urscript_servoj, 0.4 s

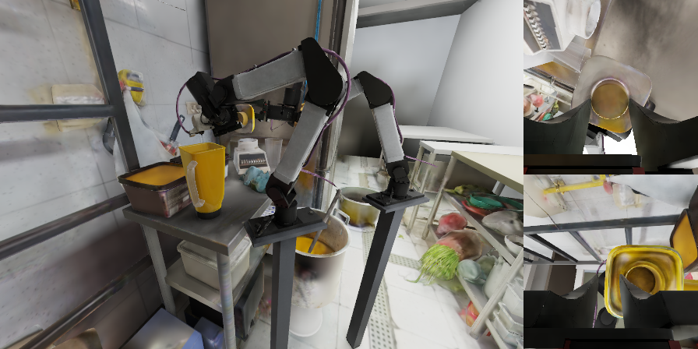R joints 44 114 81 41 -24 102, 341 244 911, 36 92 13, -10 18 -98, 29. L joints 43 68 54 -24 62 -75, 307 291 869, 87 -39 -29, 39 20 90, 51. Camera -411 456 929, 88 -32 -36, -34 -94 0
servoj([0.7715, 1.9825, 1.4166, 0.7085, -0.4253, 1.7876]) # right
rq_move(170) # right
servoj([0.7492, 1.1872, 0.9352, -0.4122, 1.0849, -1.3101]) # left
rq_move(105) # left

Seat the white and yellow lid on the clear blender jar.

servoj([0.7710, 1.9853, 1.4152, 0.7115, -0.4194, 1.7934]) # right
rq_move(166) # right
servoj([0.8640, 1.2094, 1.0249, -0.6241, 1.1433, -1.0842]) # left
rq_move(223) # left
